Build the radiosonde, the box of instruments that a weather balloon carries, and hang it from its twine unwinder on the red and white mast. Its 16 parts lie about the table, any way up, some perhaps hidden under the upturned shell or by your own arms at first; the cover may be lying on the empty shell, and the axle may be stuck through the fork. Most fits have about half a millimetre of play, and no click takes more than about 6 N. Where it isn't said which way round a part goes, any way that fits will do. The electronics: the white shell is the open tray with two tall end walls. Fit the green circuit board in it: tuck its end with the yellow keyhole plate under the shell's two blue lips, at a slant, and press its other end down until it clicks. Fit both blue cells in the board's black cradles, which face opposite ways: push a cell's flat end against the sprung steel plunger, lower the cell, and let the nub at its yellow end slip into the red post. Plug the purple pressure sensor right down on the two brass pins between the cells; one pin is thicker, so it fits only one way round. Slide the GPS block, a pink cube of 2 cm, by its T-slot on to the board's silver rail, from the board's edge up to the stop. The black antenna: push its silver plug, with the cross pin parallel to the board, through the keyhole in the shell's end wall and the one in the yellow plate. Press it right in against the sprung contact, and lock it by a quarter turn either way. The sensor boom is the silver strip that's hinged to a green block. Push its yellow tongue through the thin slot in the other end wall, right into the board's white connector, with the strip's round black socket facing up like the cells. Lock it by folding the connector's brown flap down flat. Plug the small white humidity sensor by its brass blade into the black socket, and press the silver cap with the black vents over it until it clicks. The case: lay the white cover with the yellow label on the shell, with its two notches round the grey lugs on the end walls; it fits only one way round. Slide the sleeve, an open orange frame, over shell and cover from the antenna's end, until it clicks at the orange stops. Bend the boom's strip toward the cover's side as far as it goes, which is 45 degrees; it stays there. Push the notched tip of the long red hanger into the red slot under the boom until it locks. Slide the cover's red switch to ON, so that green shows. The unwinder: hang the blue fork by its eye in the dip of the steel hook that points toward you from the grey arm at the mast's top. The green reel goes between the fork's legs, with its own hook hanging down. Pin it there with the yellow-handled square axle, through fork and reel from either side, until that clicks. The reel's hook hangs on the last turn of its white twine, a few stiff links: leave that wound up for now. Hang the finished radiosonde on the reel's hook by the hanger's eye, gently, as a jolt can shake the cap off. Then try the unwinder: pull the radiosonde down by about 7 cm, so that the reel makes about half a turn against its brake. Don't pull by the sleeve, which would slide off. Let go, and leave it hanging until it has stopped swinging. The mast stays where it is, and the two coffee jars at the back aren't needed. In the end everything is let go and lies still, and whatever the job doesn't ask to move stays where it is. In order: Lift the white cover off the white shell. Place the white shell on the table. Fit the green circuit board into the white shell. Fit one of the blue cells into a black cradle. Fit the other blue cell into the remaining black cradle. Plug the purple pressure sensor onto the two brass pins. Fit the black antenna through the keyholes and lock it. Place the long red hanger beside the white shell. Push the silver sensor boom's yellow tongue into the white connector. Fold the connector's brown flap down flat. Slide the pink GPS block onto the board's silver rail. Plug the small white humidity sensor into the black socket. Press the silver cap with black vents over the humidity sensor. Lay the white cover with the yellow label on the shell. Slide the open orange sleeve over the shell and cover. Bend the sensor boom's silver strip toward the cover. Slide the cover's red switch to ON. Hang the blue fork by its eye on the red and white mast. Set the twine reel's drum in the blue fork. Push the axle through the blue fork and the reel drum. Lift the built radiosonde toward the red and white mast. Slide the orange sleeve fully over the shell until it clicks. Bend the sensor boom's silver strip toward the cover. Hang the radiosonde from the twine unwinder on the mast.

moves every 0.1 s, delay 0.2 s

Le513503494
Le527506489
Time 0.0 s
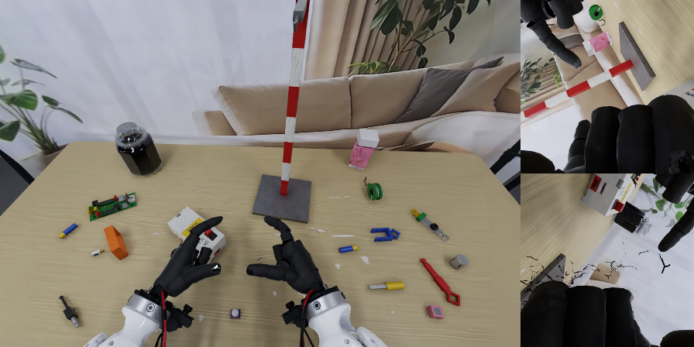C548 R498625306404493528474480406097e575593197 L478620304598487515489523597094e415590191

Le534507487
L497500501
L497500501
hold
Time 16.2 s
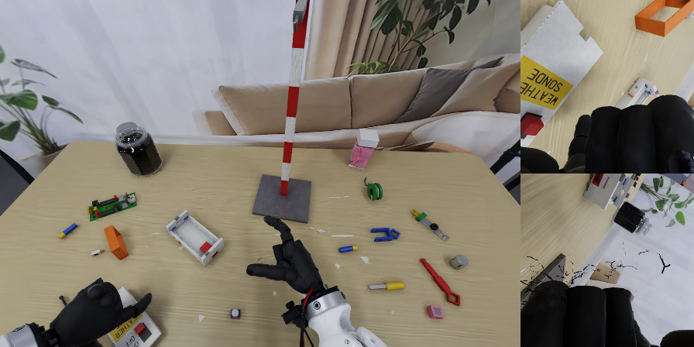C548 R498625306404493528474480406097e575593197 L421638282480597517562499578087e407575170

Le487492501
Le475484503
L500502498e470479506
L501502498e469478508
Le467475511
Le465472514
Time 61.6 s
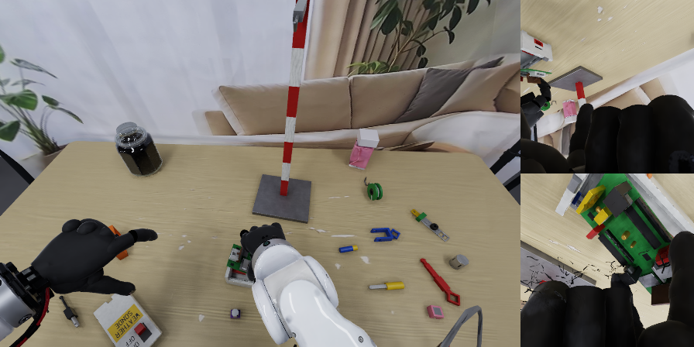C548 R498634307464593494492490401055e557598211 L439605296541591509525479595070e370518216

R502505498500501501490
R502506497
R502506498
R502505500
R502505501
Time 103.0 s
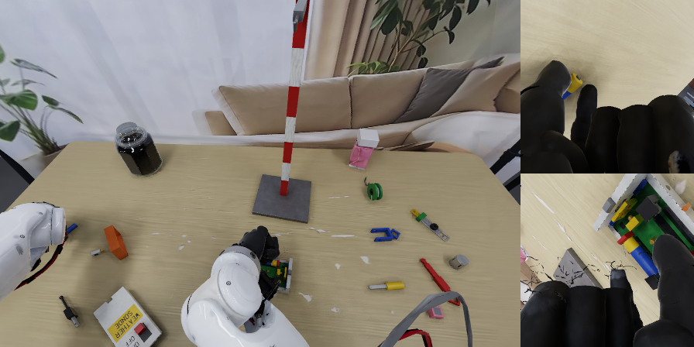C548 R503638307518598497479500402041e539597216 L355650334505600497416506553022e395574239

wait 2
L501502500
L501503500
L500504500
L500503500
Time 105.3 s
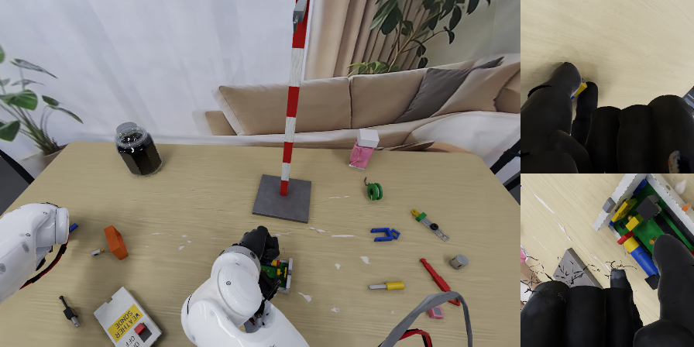C548 R503638307518598497479500402041e539597216 L356652334505600497415506553011e397574240

R503499498501500504540 L500486500
R507498496501500507540 L500471500
R510498496501501507524 L510466500502504501494
R508498497501501506508 L521470497502507502494
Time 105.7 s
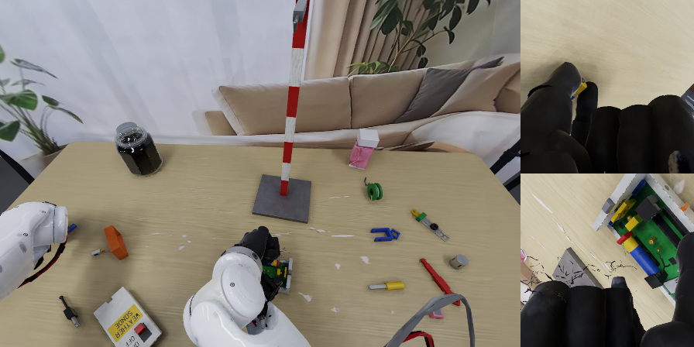C548 R503638306515599497479500402071e540597215 L356649334505600496415507552011e395574239

R506498497501500505500 L524477495501507502494
R506498497501500505500 L527481495502507503494
R507499497500500505500 L532486494502508503494
R507499497500501505500 L537488492501510503494
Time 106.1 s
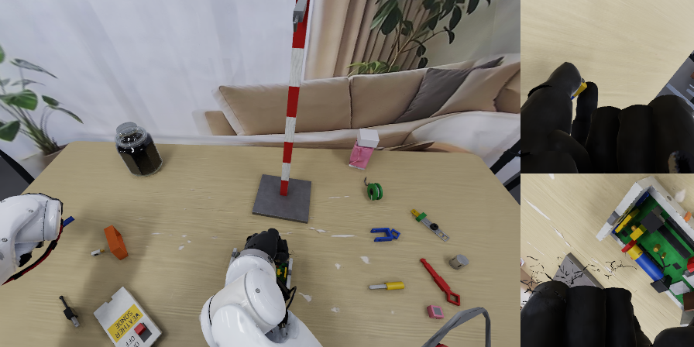C548 R506637305506600498479500402086e544598211 L363638332502600497419503558011e389570232

R505499499501501503500 L523492495501507502494
R504499499501500503500 L523492495501506502494
R505498497500500505500 L529491494501507503494
R507498497500500505500 L537489493502510503494
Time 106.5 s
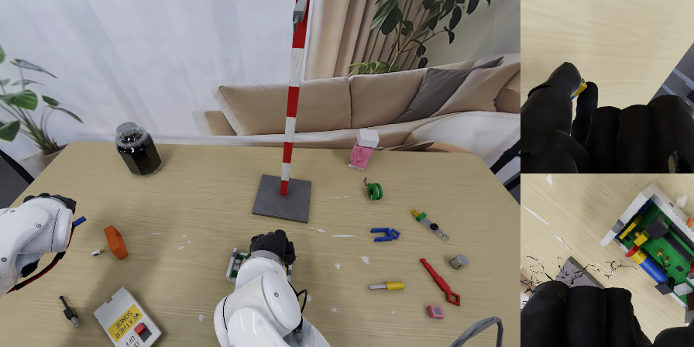C548 R508637304501600499478499402086e547598208 L374634330499600499425500566011e386569227

R505499499501500503500 L524493495501506502494
R505499498501501503500 L523494494501506502494
R505499497501501505500 L529492494501508503494
R506498497501500505500 L537491492501510503494
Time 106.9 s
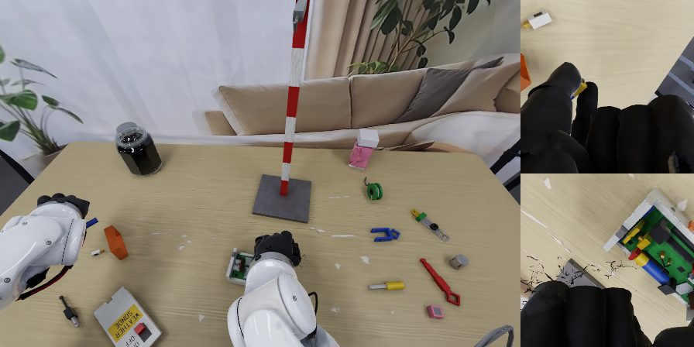C548 R510636303495600499479498402086e549598205 L385631327495600501432496573011e384568225

R505499498500500503500 L525494495501506502494
R505499499500500503500 L524495494501506502494e503505495
R505498498501500505500 L530494493502508502494e503507494
R507498497501501505500 L539494492502509502494
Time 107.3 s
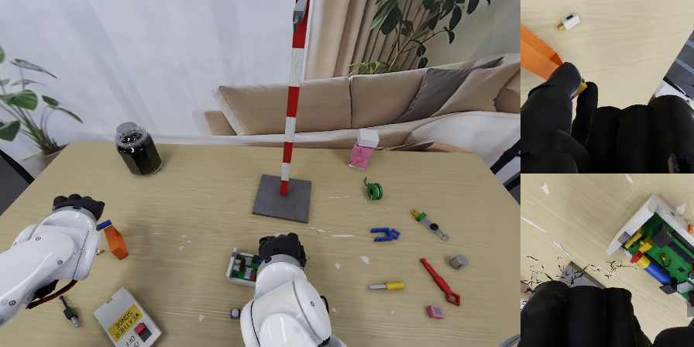C548 R511636302489599500478497402086e552598203 L396628324490600503440492579011e383567223

R505499498500501503500 L525495495501506502494
R505499499500501503500 L526496495500507501494
R505499498501500504500 L531494494501508502494
R507499497501500505500 L538494492502509503494
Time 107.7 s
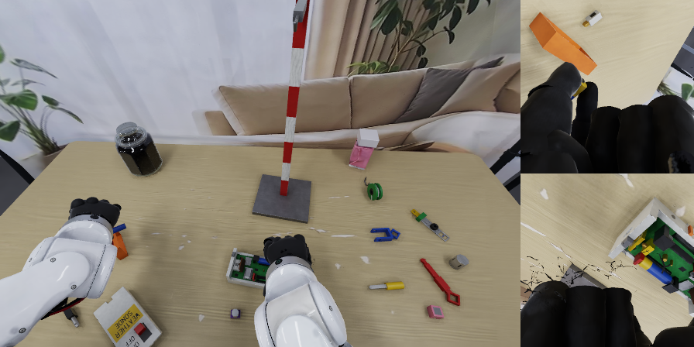C548 R513635301483599500478497403086e554597200 L407626321488599505448489585011e385569222

R505499498500500503500 L526496495501506502494e507509497
R506498499500501503500 L526497496501507501494e507510497
R505498498501500505500 L531497494502508502494
R507499497501500505500 L538497491501509503494
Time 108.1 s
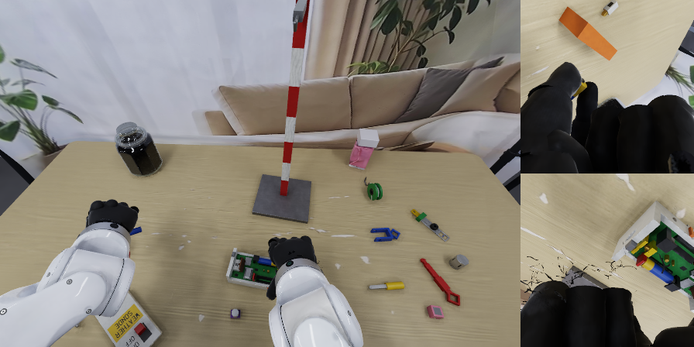C548 R515635300478597501478496403086e556597197 L418624319484598508458486589011e386571222

R506500498 L526499493500506501494
R505499498501501503500 L526498495501507501494
R505498498501501505500 L531497494502508503494
R507498497500501505500 L539498492501510503494
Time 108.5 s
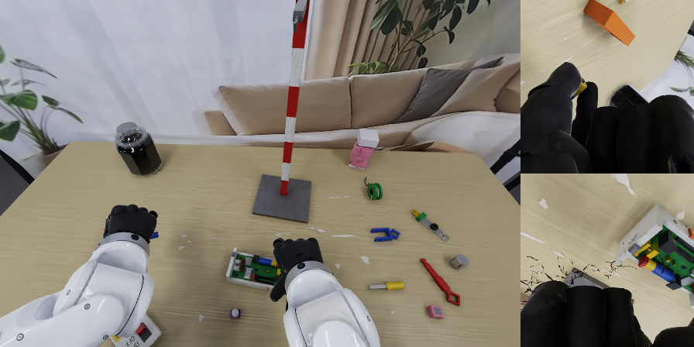C548 R517634299472596502478496403086e558596195 L429624316482598511467484593011e389575222

R506499499 L526499495501507501494
R505499498501500503500 L525499495501506501494
R505499497501500504500 L531499494502508503494
R508498497501500505500 L540500492501510503494
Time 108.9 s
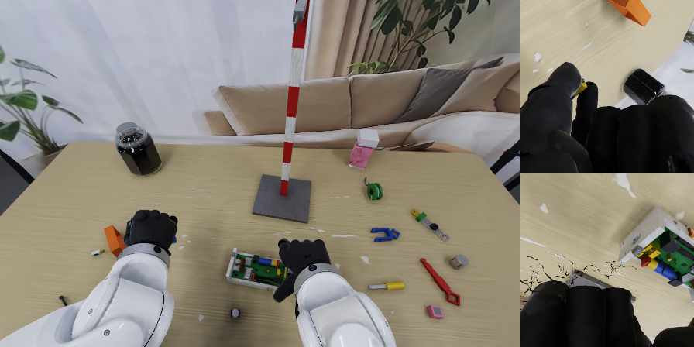C548 R518634298467594503477495403086e560595192 L441624313479597514478481596011e392578223

R505499499500500503500 L526500495501506501494
R506499499500501503500 L525500495501506501494
R505498497501500504500 L530501494501508503494
R508498497501500505500 L538503491501509503494
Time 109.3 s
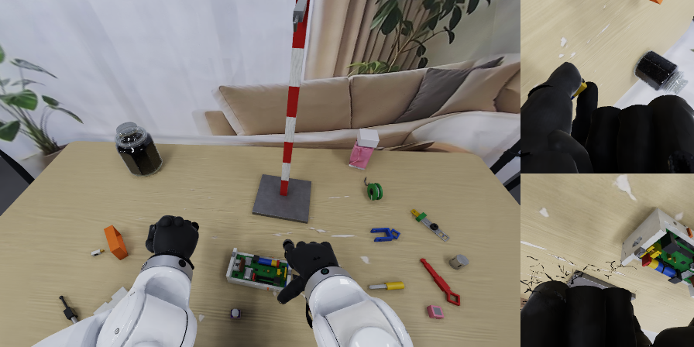C548 R520633297461592503478494403086e562594189 L452624311478596518488479597011e397581224

R506500498500501503500 L525501495501506502494
R506499499501501503500 L524502495501506502494
R505498498501500504500 L530503495502508503494
R508499497501500504500 L538505491501510503494
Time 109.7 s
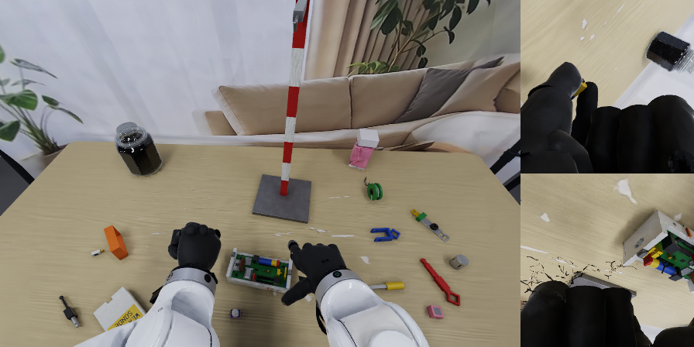C548 R522633296456590504478493403086e563593187 L464625308476595522499477597011e402585225

R505499498 L524503495501506502494
R505499498500501503500 L524503496501506502494
R505498498500501505500 L530504495501508503494
R508498497501501505500 L537506492501509503494
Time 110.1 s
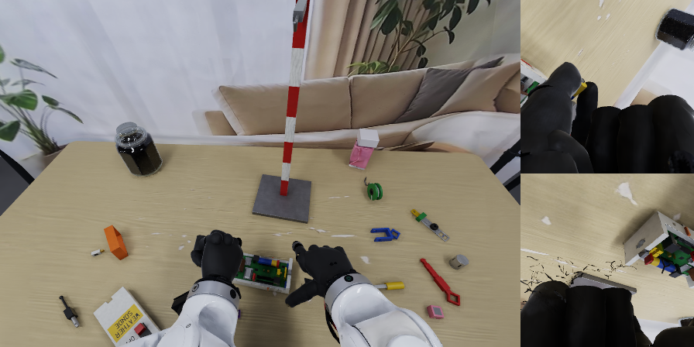C548 R524633296452588505478493403086e565592185 L474627305475594525508476597011e406587226

R506499498 L523504495501506502494e513507499
R505499498500500503500 L522506496501506502494
R504498498500500504500 L523509495501506502494
R507499498501500503500 L524510494501506502494
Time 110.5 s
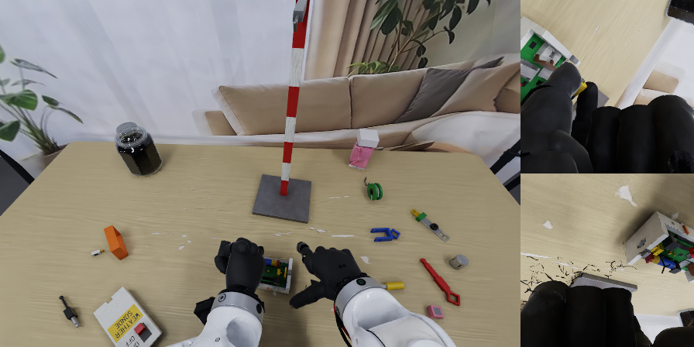C548 R525632294446584505478492403086e566591182 L486629302474592529520475595011e413590227

R505499498501500503500 L519508496501505502494
R504500499 L513504498501503501494
R504499499500501502500 L507506500
R504499499501500503500 L504508501
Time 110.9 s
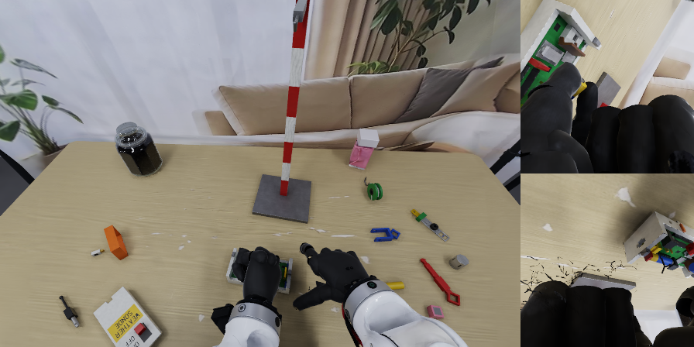C548 R527631294442581506478492403086e567590180 L494633300474591532527475593011e417592227

R504499499 L502509501
R504500499500501502500 L502507500
R503500499 L501507500
R503499499500500502500 L502507500
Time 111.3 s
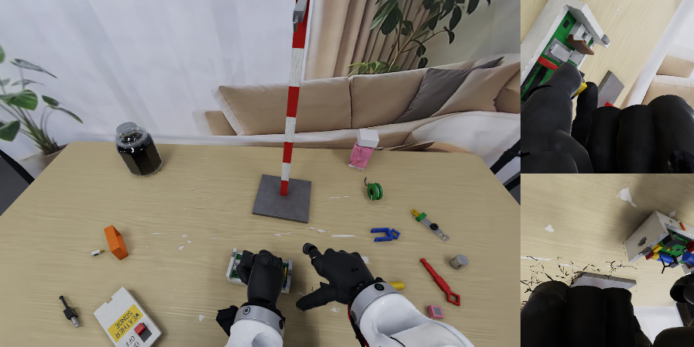C548 R528631293440580506479492403086e567589179 L495635300474591533528475593011e418593227

R502499499 L502507500
R503499500 L502504500
L501502500
hold
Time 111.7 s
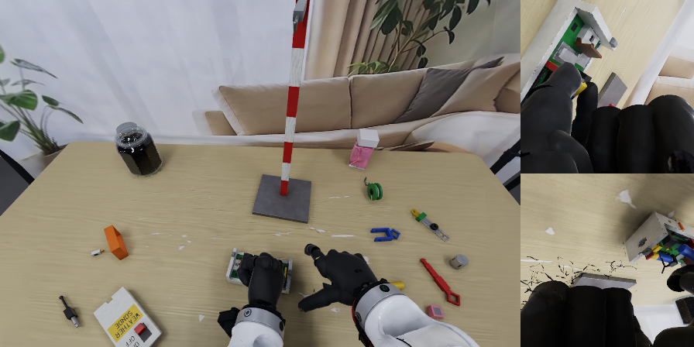C548 R529631293438578506478491403086e568589178 L495639300473591533528475593011e419593227

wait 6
R497513506503500503500
R494527512506500505500
R495531511504500505500
R493530511503499504500
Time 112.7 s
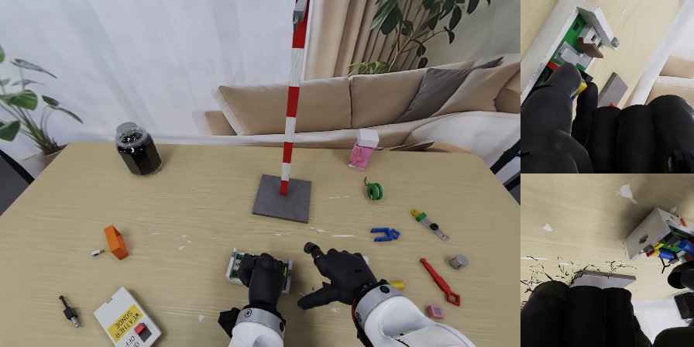C548 R529633295436576510479494402086e567589179 L496639300474591533528475593011e419593226

R492528512504499504500
R492526510503499503500
R495516505
R494512503
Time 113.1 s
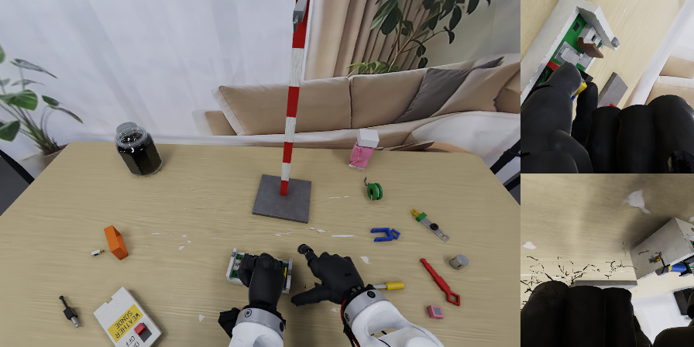C548 R526645299431571514480499402086e565591182 L496639300474591533528475593011e419593226

R492511503
R491512503500500501500
R493509503
R494507502500500500487
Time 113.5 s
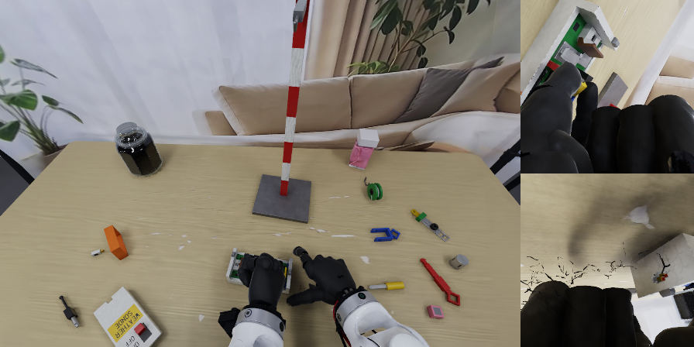C548 R524650300431571514480500402086e564592184 L496639300474591533528475593011e419593226

R493506502500500500487
R493505501500500500495
R493500501
R492496501
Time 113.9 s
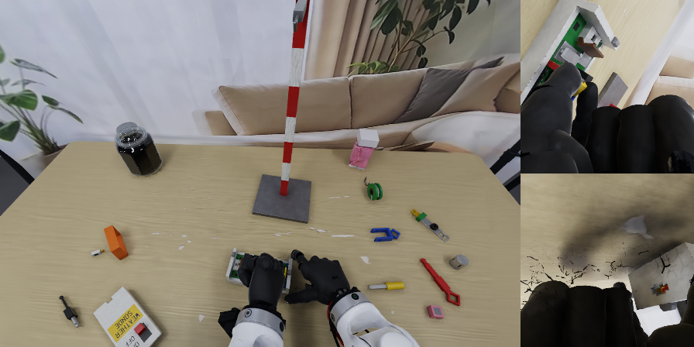C548 R522652301430570514480500402075e563593186 L496639300474591533528475593011e419593226

R493496501500500501460
R496498501500500501460
R498500501500500500460
R498500501500500500460
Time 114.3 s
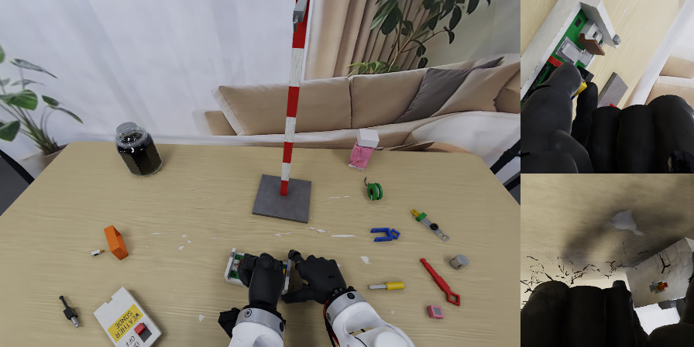C548 R520652301430570514480500402072e562593186 L496639300474591533528475593011e419593226

R498500500500500500460
hold
hold
hold
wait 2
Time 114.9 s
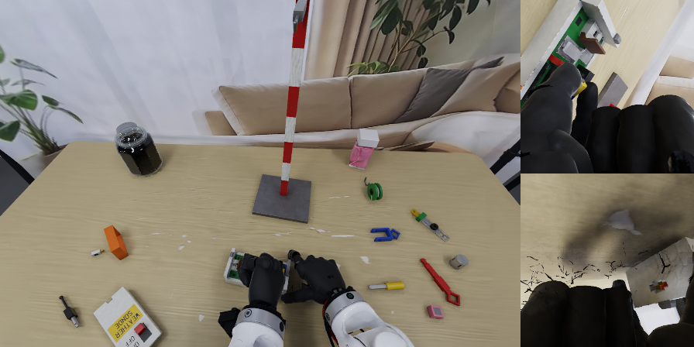C548 R520652301430570514480500402072e561593186 L496639300474591533528475593011e419593226

hold
L499502500499502499494
L498505500
L497506501499501499494
L497506501499501499494
L497508501499502498494
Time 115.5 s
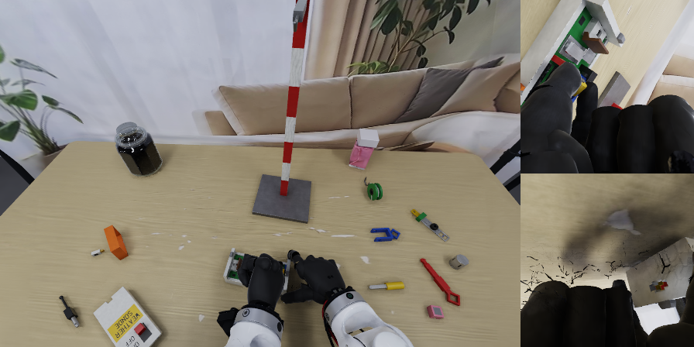C548 R520652301430570514480500402072e561593186 L496640300476592532529475592011e418593226

L497507501
L500505499499501499494
L503503499499500498494
L504503498499500497494
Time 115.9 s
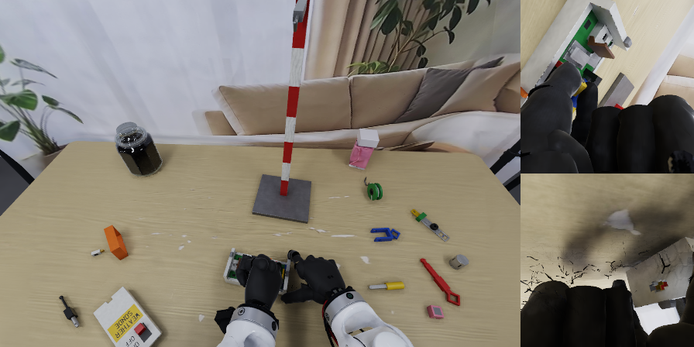C548 R520652301430570514480500402072e561593186 L495642301479592532530475592011e417592226

L506503498499500497494
L503503499
L501504500500500498494
L500505500
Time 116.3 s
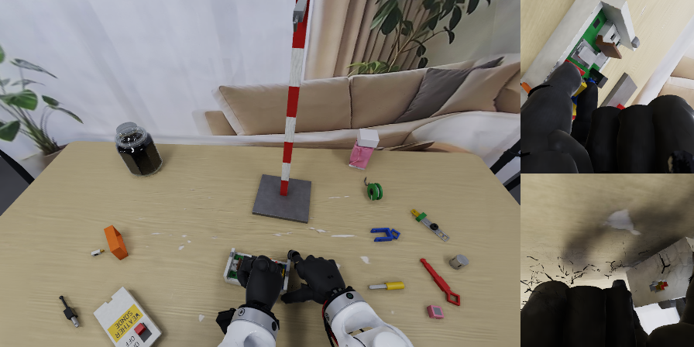C548 R520652301430570514480500402072e561593186 L496643300482593531529475592011e417592226

L499506499499500499494
L499504499
L499503499
L499502499
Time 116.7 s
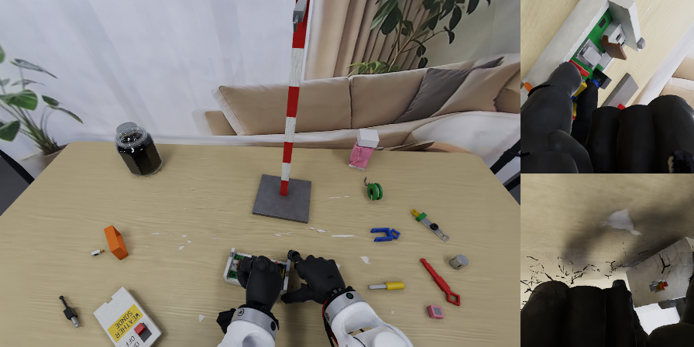C548 R520652301430570514480500402072e561593186 L497645301484594531528475593011e417593226

L499502499
L499502499
L499502499
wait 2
L499500499500501500516
L499499499500501500516
L500493497497499500511
L502486497495499499500
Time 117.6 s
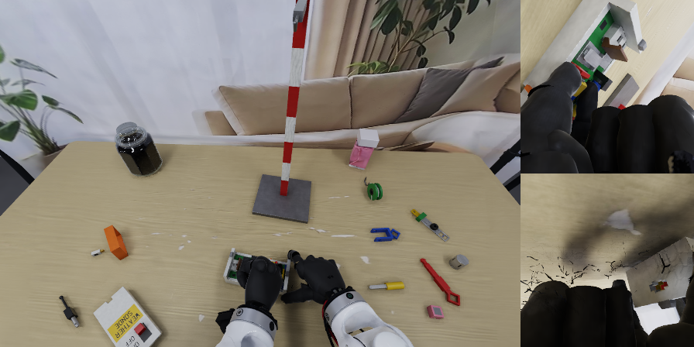C548 R520652301430570514480500402072e561593186 L496645300484594530529475592013e417592226

L505486500491498498500
L506490504488496499500
L507492506486496498500
L508492506486496498500
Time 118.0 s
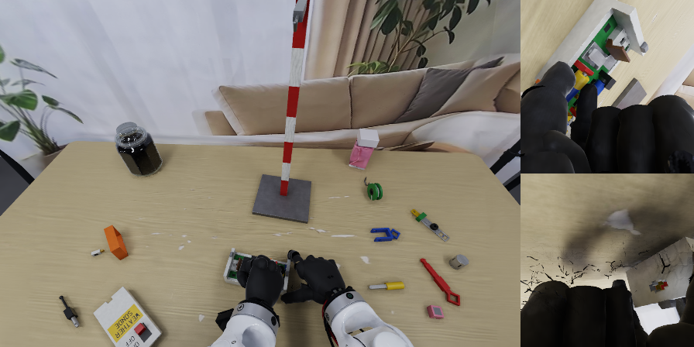C548 R520652301430570514480500402072e561593186 L497643298484597518527487596018e417592226

L504492506493497499500
L503493506
L500497503
L500497503
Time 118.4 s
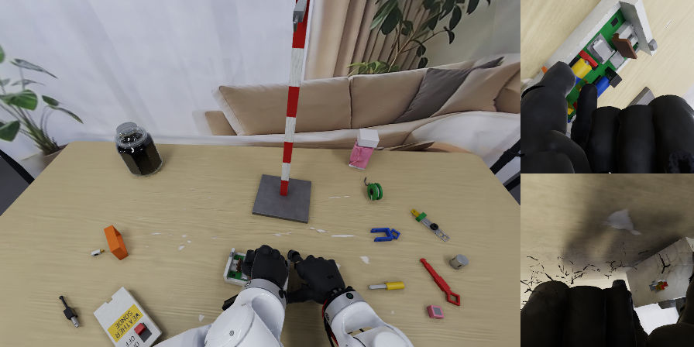C548 R520652301430570514480500402072e561593186 L499642298485599502522502597018e421593230

L500497503
L500497503
L500497503
L500498502
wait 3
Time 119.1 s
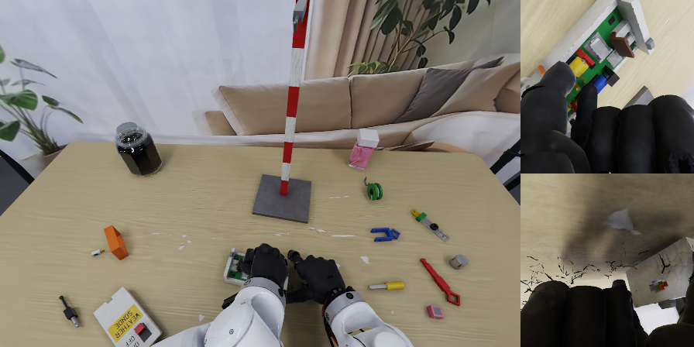C548 R520652301430570514480500402072e561593186 L499641299485599502522501598018e421593230

L500500500500500500486
L500500500500500500486
L500503500
L500505500500500500505
L500508500
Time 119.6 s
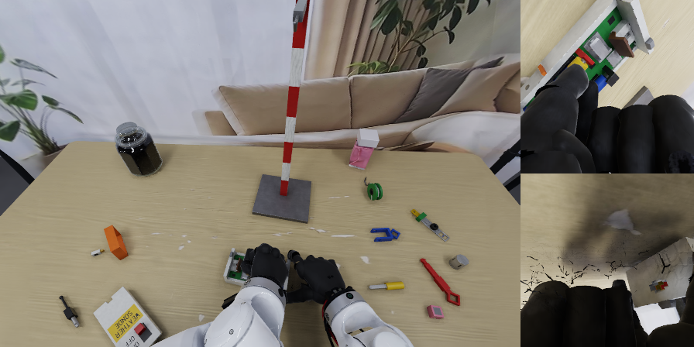C548 R520652301430570514480500402072e561593186 L499641299485599502522501597003e421593230

L500509499
L500509498500500500505
L500510497499501500505
L500512497
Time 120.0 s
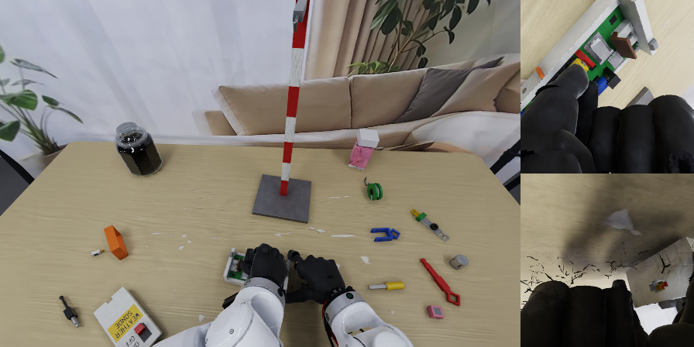C548 R520652301430570514480500402072e561593186 L499643300485599503522500598003e422593230

L499511497
L499508497
L500500500500500500500
hold
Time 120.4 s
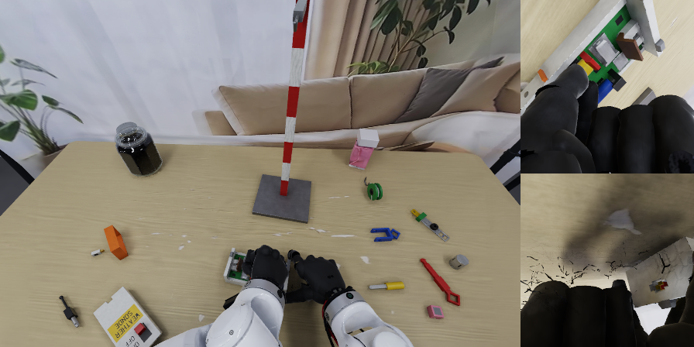C548 R520652301430570514480500402072e561593186 L499645300486599504523500597003e422593230

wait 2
L500492499
L500483498
L499480493500500499540
L497483488501500500540
L497492490500500500523
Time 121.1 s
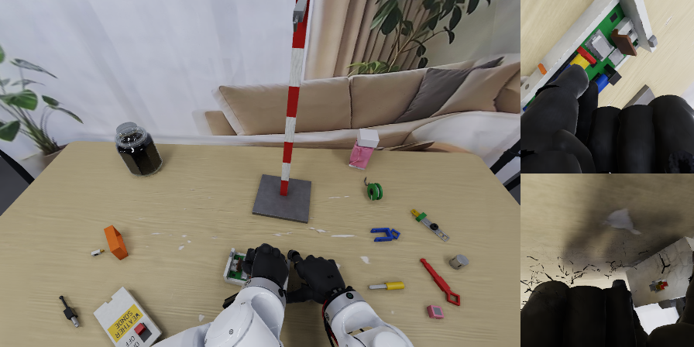C548 R520652301430570514480500402072e561593186 L499641299486599503523500597011e421593230

L500498494499501500506
L500501498
hold
hold
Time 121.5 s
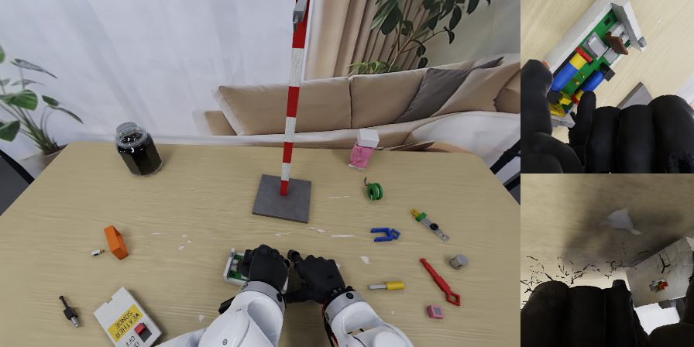C548 R520652301430570514480500402072e561593186 L499637297486599504523500597041e419592229

hold
L493491492500496494480
L486481485499492488480
L483483481498491486491
L484489481498491486500
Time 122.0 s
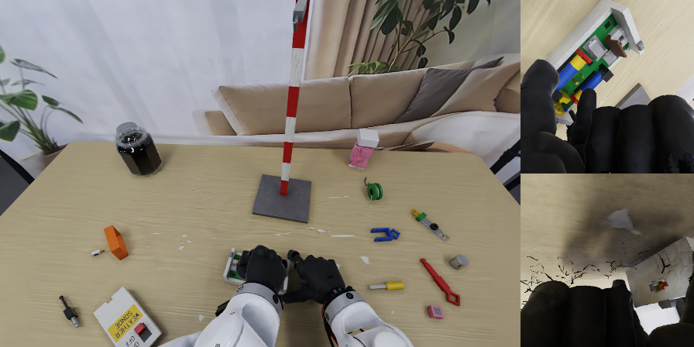C548 R520652301430570514480500402072e561593186 L497635295491600503520499598029e417592227

L484499481499491486500
L485504483499492487500
L488506487498495492500
L492506491499496494500
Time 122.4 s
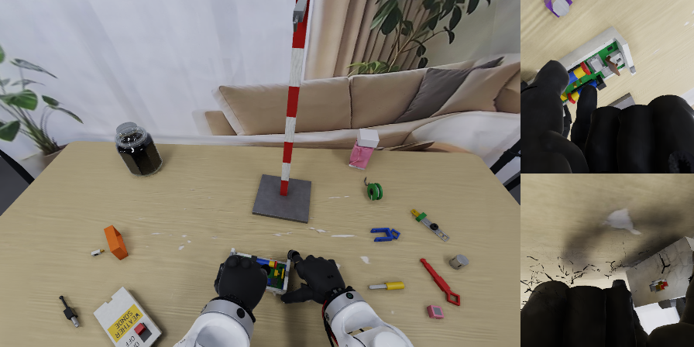C548 R520652301430570514480500402072e561593186 L491632288511599501507498600024e408590218

L494506494500497495500
L494508493499497496500
L494506495499497497500
L495506496500498497500
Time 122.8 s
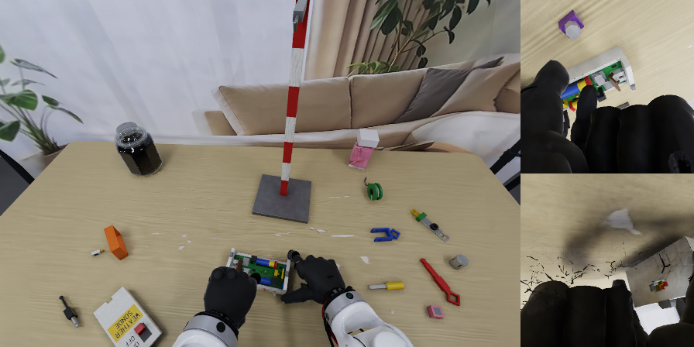C548 R520652301430570514480500402072e561593186 L488634285520598501502499600024e404588212

L495506496500498497500
L495507495499497497500
L496505496499498497500
L497503498
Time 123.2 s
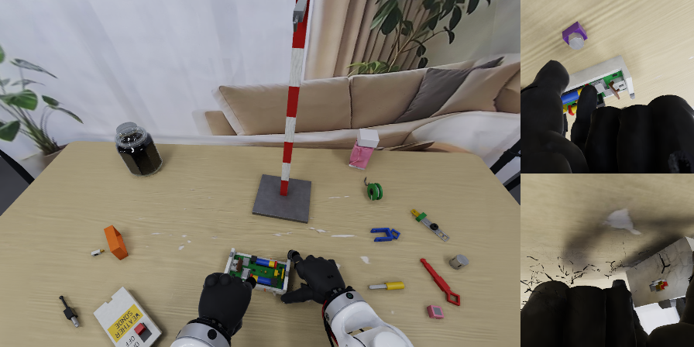C548 R520652301430570514480500402072e561593186 L486636283525597501499499600024e402587209

L498501500e502501494
L499501500e503502494
hold
hold
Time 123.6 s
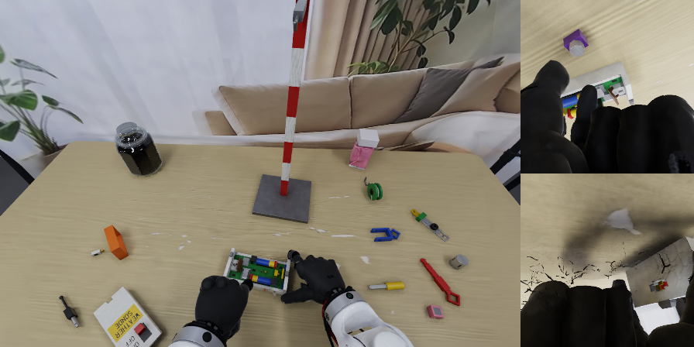C548 R520652301430570514480500402072e561593186 L485637282526596500498500600024e401586207

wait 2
L497510501501500501500
L495518501501501501500
L494520499
L496516500500501500500
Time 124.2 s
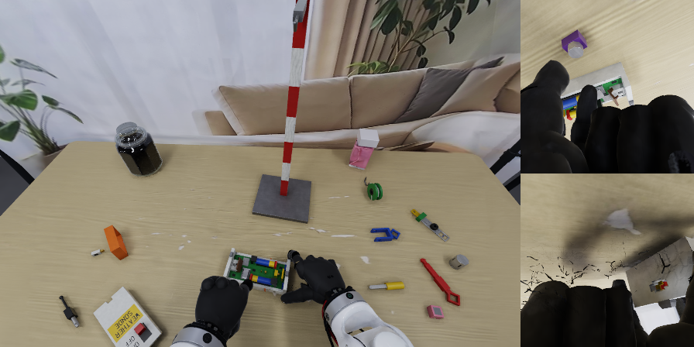C548 R520652301430570514480500402072e561593186 L485639283526596502498499600024e402586206

L497513500
L497512500
L498510499500501501500
L499507499
